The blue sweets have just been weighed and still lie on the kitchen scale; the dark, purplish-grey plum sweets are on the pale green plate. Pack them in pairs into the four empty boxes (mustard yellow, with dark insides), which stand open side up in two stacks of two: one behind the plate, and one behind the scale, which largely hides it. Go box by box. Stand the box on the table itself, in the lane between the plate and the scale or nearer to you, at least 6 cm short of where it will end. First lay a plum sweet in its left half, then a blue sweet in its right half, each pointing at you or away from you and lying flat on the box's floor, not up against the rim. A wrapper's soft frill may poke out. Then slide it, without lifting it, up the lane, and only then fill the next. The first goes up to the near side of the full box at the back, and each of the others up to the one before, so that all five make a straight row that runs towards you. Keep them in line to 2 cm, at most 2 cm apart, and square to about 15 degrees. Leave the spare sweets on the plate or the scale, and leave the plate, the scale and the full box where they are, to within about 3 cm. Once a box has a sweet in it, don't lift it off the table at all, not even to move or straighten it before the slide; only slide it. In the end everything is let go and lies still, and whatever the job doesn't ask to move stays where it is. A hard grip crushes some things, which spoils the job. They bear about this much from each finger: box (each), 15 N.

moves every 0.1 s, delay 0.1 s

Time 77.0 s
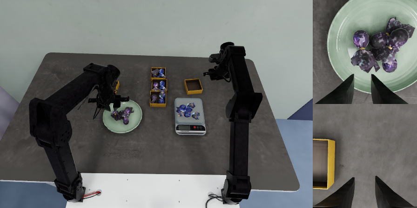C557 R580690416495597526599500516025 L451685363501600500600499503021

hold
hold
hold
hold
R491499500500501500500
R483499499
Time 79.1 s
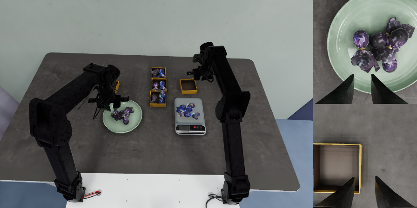C557 R559690415497597525600501509025 L451685363501600500600499503021

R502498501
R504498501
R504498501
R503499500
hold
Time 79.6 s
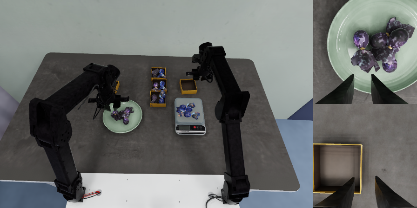C557 R559689415498597526600500509025 L451685363501600500600499503021

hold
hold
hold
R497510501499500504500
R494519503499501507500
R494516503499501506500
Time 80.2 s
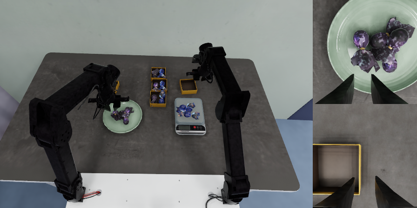C557 R559693415496597525600503507025 L451685363501600500600499503021

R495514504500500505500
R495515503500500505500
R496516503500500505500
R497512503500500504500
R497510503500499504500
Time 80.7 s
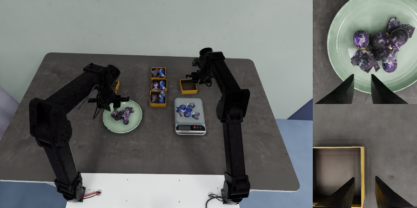C557 R559698417490596526599508506025 L451685363501600500600499503021

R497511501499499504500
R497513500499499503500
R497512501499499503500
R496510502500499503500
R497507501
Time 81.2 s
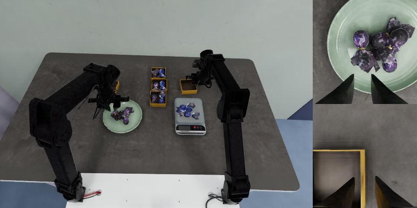C557 R558702417487596525599512506025 L451685363501600500600499503021

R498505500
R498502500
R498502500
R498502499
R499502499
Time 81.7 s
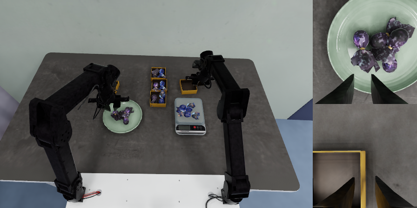C557 R558703417486596525599513507025 L451685363501600500600499503021

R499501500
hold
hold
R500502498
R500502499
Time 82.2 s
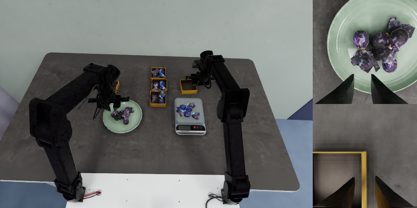C557 R558703417485596525599514507025 L451685363501600500600499503021

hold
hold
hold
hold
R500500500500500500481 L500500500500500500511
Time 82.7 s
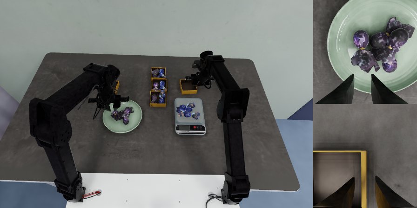C557 R558703417485596525599514507025 L451685363501600500600499503021

R500500500500500500481 L500500500500500500511
R500500500500500500491 L500500500500500500506
hold
hold
hold
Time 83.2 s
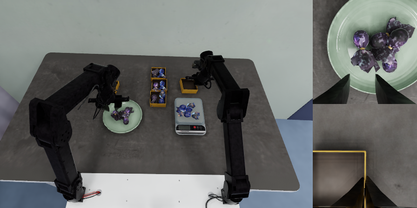C557 R558703417485596525599514507002 L451685363501600500600499503031

hold
L500505501
L500509502
L500516503
L500521504
R499488499 L500524503
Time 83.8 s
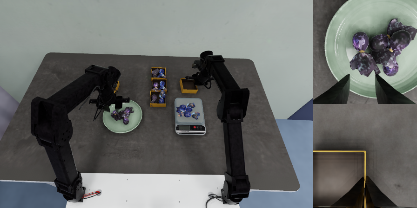C557 R558703417485596525599514507002 L451689363501600500600499503031

R498479498500500499500 L499523502
R498480498 L499517501
R497485494499501496500 L499513501
R496487492499501494500 L499511501
R495487493500500494500 L499511500
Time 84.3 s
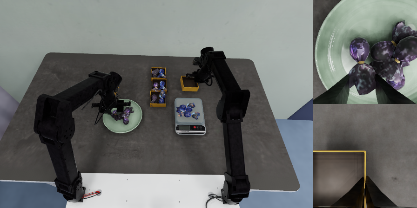C557 R557697416489596524599510507002 L451697364501600500600499503031

R496486496502500495500 L499509500
R498488496502501495500 L499508500
R500490497501501495500 L499507500
R499489498501501496500 L499507499
R498490497501501496500 L499507499
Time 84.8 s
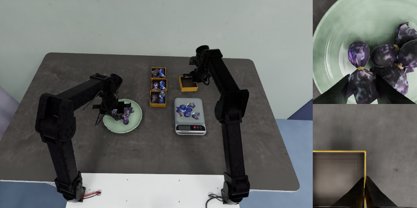C557 R555692414495597525600503508002 L452699364501600500600499503031

R498492497501501497500 L499507499
R499493499 L499505499
R500495500 L499503499
R500496500 L499502499
R501496500 L499502499
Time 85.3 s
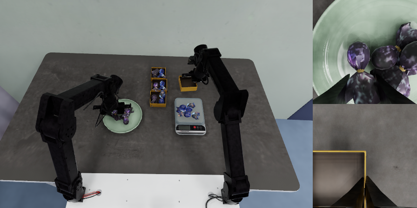C557 R554691413497597525600501508002 L452700364501600500600499503031

R500497500 L499502499
R500498500
hold
hold
hold
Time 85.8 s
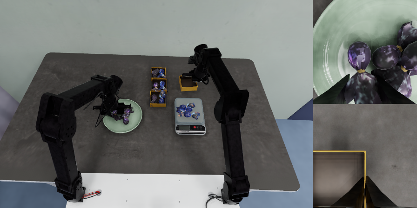C557 R555690413498597526600500507002 L451701364501600500600499503031

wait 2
R493491490 L500500500499500500475
R487483479500501500500 L500500500499500500475
R482479473 L500499501500500500487
R480483472501502500500 L500499500500500500487
R482487472 L500499500500500500487
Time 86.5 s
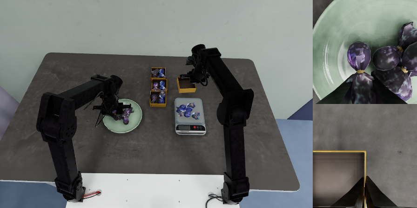C557 R549683403498597526600500506002 L451701364501600499600499503020

R489492482
R489495481 L500491500
R487498475500502500500 L500484500
R481496469 L500479500
R485496480 L500485499
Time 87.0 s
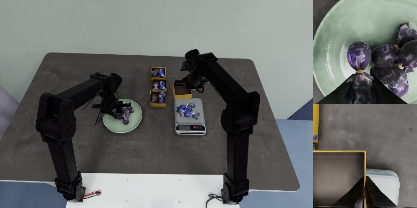C557 R541681390499597525600500505002 L451696364501600500600499503020

R487499481501502500500 L502481497500502500490
R487501475501503499500 L504474496500504500490
R482499469 L507468496500505500490
R486498481 L505479496499504501490
R488499481500502500500 L501492496
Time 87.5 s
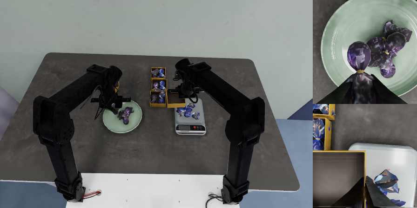C557 R533680378499597526600499504002 L453686364501600500600499499020

R487500475500503500500 L499499498
R481500468
R487499479
R489500480501503499500
R487501475501503499500
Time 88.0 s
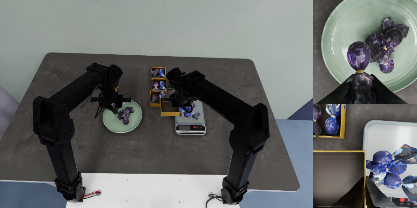C557 R527680366500597526600499501002 L453685363501600499600499498020

R482502468
R488501480
R490505482501503500500
R489511477501504499500
R483513470
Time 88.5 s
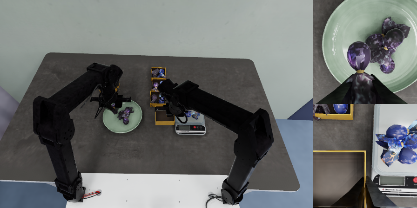C557 R520683353501597526600499500002 L453685363500600499600500498020

R489507482
R494514489
R495523488
R492527485500502499500
R493517492
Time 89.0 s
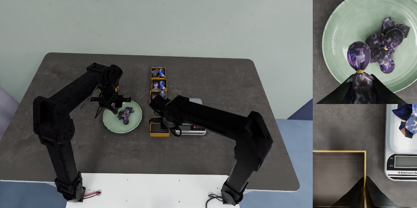C557 R515692344502597525600499499002 L453685363500600499600500498020

R498515499
R502516502
R502518501
R501515502
R501512502
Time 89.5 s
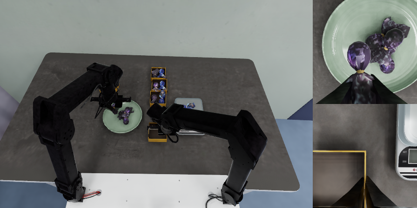C557 R513699343501597526600499498002 L453685363500600499600500498020

R502509501
R503508501
R503509501
R503509501
R502508501
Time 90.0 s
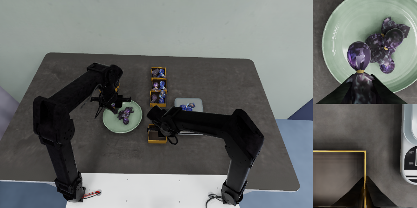C557 R513703343501597526600499498002 L453685363500600499600500498020

R502505501
R502504501
R502504501
R503504501
R503504501
R503504501
R502504501
R503504501
R503504501500500499523
R503504501500500499523
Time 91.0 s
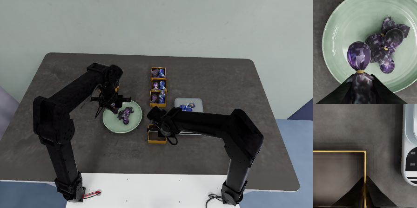C557 R513704343501596526600499497011 L453685363500600499600500498020

R502501500500500499513
hold
hold
hold
hold
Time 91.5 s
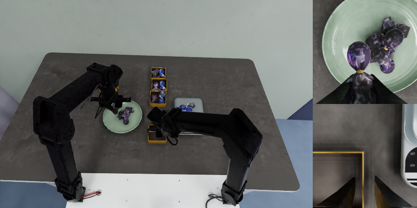C557 R514705343502596526600498497024 L453685363500600499600500498020

R500485500
R500471500
R504466502500498500500
R509469502499496499500
R512479503497489498500 L507500496502501499490
R512486504496483497500 L514501492504502499490
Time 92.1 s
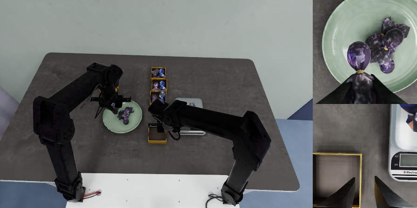C557 R516691345502596527600497503024 L454686363500600500600500497020

R513491504495480497500 L524501488508502499490
R514491505495479498500 L529501487510502498490
R515492507495479498500 L533501486511502498490
R515493508495478498500 L533502487511502498490
R509496503497485500500 L521501493508500499490
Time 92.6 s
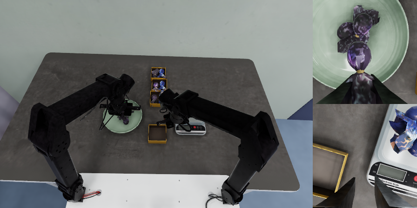C557 R524687349500598520594493534024 L468687355502599512599499490020

R508496503497485500500 L520501493508500498490
R510495505496482500500 L525501489510501499490
R508496504497487500500 L521500491507501498490
R508497503496486499500 L521500493507501498490
R510496505495483499500 L525501490510501499490
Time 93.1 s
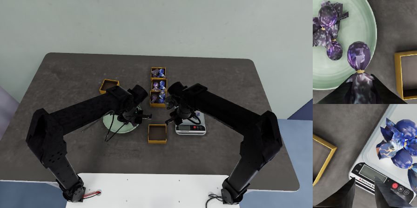C557 R530686352499599516584493553024 L477687350504597523599499487020

R508497504496488500500 L521501491507501498490
R508498503497486500500 L521500492508500498490
R510497504496482500500 L525500490510501498490
R507497504496487501500 L521500491507501498490
R507497503496486500500 L519502493507500498490
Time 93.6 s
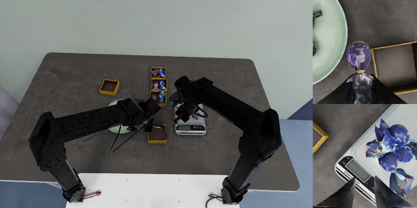C557 R536684355499599511571493570024 L490688344508594534598499480020

R510496504495483500500 L524505491509501499490
R514495506495480500500 L526511489509502498490
R515495506495479499500 L519513493508500498490
R513496506494478499500 L509517499505499499490
R512496505494479500500 L505518501503499499490
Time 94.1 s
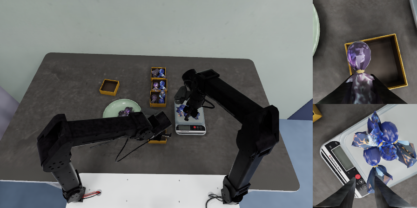C557 R544682359502600505547495588024 L499694339510590543597501477020

R507498501496486501500 L501512503
R502498499497490502500 L501510502
R500498500497492502500 L501510502
R501499501497493502500 L500512502
R501499500497494502500 L501509502
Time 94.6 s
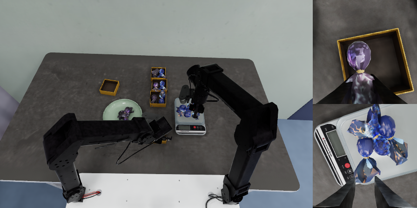C557 R548681361503600502531498595024 L499700339509590543597501477020

R500499499497495502500 L500508502
R499499499498496502500 L500507502
R500500499498496502500 L500507502
R500500500498496502500 L500507502
R499500499498497502500 L499505502
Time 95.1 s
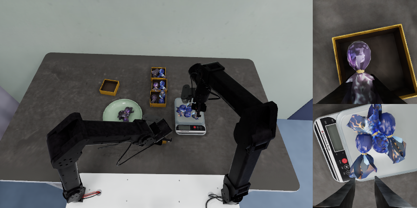C557 R549680362504600500524499597024 L499704339510589544597501477020

R497500498498499502500 L499502502
R497500498 L499500502
R497500498 L499500502
R497500498 L499500502
R497500498
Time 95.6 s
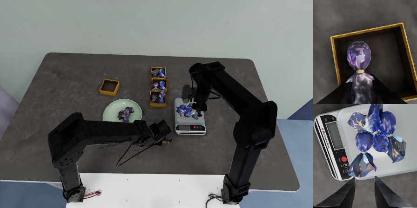C557 R549680362503600499523500597024 L499704339510589544597500477020

R497500499
hold
hold
hold
hold
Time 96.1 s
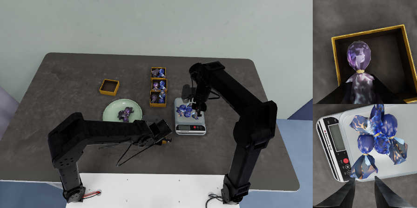C557 R549680362502600498523501597024 L499704340510589544598500478020

R500500500500500500508 L500500500500500500514
R500500500500500500508 L500500500500500500506
hold
hold
hold
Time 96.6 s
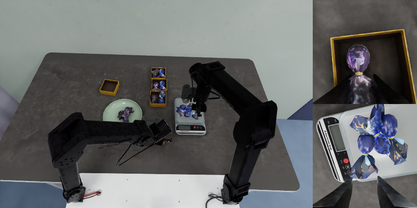C557 R549680362502600498523501597031 L499704340510589545598500478026

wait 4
L500486499
L500472499
L498464504
L493467507
L483479515498500501500
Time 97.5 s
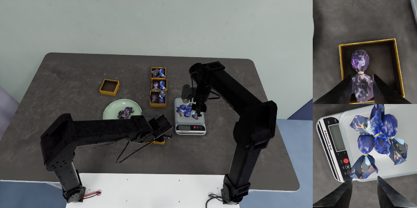C557 R549680362502600498523501597031 L498693341510589545598500479026

L477488521496501501500
L478493522496501501500
L480495522497502500500
L479498523497502500500
L477499526497502500500
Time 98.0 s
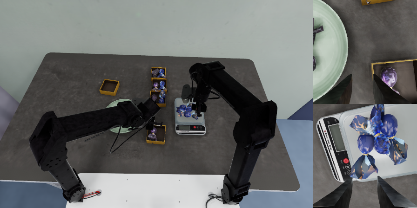C557 R549680362502600498523501597031 L485690352507591541598501481026

L487498517498503499500
L487498516498503499500
L483499521498503499500
L477499528498501500500
L487499517
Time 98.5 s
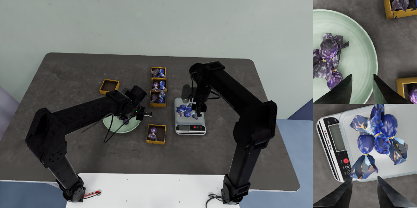C557 R549680362502600498523501597031 L475690363507592538598500482026

L488499516498503500500
L483499521497503499500
L476499527497501499500
L486500517
L488500516498503500500
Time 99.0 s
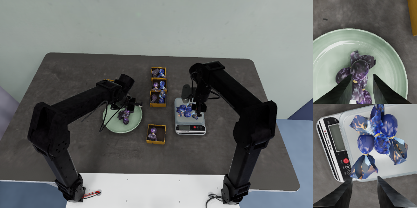C557 R549680362502600498523501597031 L465690373506594535598500482026

L484499521497503500500
L476499527
L485500517
R500503500 L487500516498502499500
R500506501 L484499522497502499500
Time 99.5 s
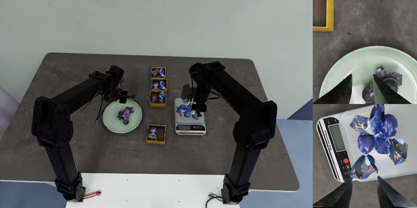C557 R549680361502600498523501597031 L456690382506595532598500481026

R499509501 L476500527497501499500
R499506501 L485501516498502499500
R499508501501502500500 L488501515497503499500
R499512501 L485500522497503499500
R499514502501502500500 L476500527497501499500
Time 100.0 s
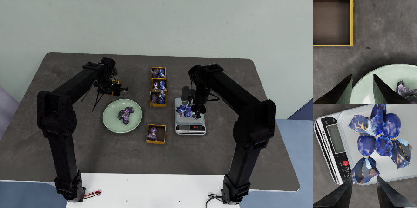C557 R549684361502600498525502597031 L446690394505596528598500482026

R499509502 L484501515
R499511502 L487501515498502499500
R499515501 L485500521497503499500
R499517501 L479501524497502499500
R499512502 L485503514497501499500
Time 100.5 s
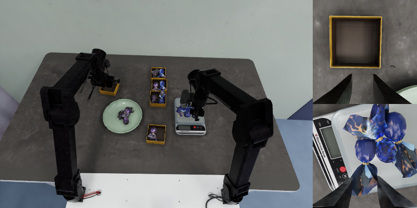C557 R549691361502600498526502597031 L435690404504597525599501483026

R499509502 L491502511497502499500
R500509502 L493501513498502498500
R500509501 L490502512498502498500
R500508501 L491503508
R500506501 L496502506
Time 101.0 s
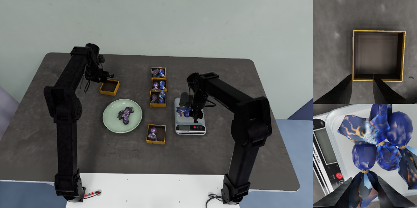C557 R548695362502600498526501597031 L428690410504597523598500483026

R500505500 L499502506498502499500
R500505500 L499502506
R500505500 L497503504
R499504501 L496502504
R499504501 L497502504
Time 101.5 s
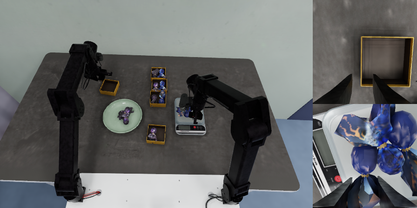C557 R548696362502600498526501597031 L426690413503597522598501482026

R500503501 L500503502
R500502500 L502503500
L503502500
L503502500
L503502501
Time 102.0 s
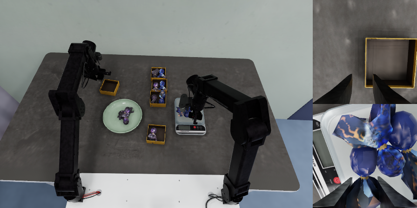C557 R548697362502600498526501597031 L425690414503598521598501482026

L503502501
L502502500
L501502500
hold
hold
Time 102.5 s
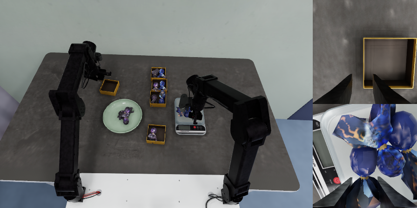C557 R548697362502600498526501597031 L426690414505598521598499481026

hold
hold
R501500500500501500476
R501500500500501500476
R500500498499500501487
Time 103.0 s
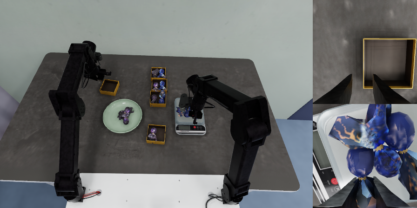C557 R548697363502600500526499596018 L426690414505598521598499481026

R499500497498500501489
R499500497498500500489
R500500498498500500489
R500488500
R499477500
